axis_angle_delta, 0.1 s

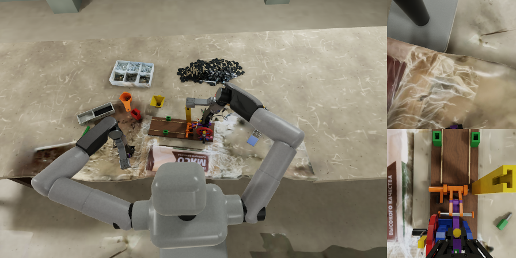R 484 -88 114, 6 36 -93, 99 -17 0, 12. L 352 314 10, -9 -3 -100, -28 96 0, 11. Camera -122 -22 1145, 48 -1 -88, -5 -100 -1

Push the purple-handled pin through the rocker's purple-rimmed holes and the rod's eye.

right position: 0.0 0.0 0.0; rotation: 0.95 0.27 0.17 0.1; gripper: 0.0
left position: -0.1 0.0 0.6; rotation: -0.14 -0.94 -0.30 0.1; gripper: 0.0
